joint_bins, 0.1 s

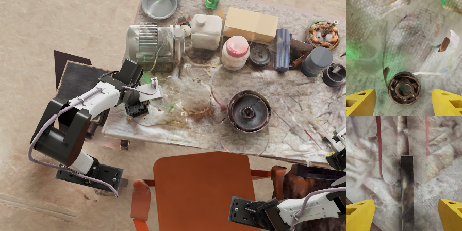R joints -49 115 71 -51 -23 -100, 268 -496 21, 25 32 -91, 76 -64 -1, 64. L joints -14 95 44 -26 14 46, 281 182 13, 16 -28 -95, -87 -49 0, 53. Camera -1 5 1114, 23 5 -97, 23 -97 0

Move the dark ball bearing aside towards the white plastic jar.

129 129 127 130 128 129 171 127 128 127 130 127 128 70
